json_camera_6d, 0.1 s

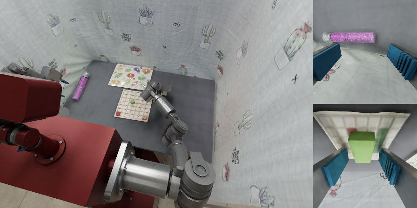R 35 -115 1094, 14 -7 99, -97 -19 12, 49. L -553 -88 934, 7 20 98, -19 97 -18, 74. Camera 910, 0 -50 -86
{"right": {"position": [0.035, -0.115, 1.094], "rotation": [-0.178, 0.979, 0.096, -0.974, -0.189, 0.121], "gripper": 0.049}, "left": {"position": [-0.553, -0.088, 0.934], "rotation": [0.980, 0.169, -0.102, -0.185, 0.966, -0.181], "gripper": 0.074}}

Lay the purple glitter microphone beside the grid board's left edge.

{"right": {"position": [0.037, -0.124, 1.075], "rotation": [-0.182, 0.979, 0.097, -0.974, -0.193, 0.122], "gripper": 0.049}, "left": {"position": [-0.552, -0.086, 0.935], "rotation": [0.980, 0.168, -0.103, -0.185, 0.965, -0.184], "gripper": 0.074}}
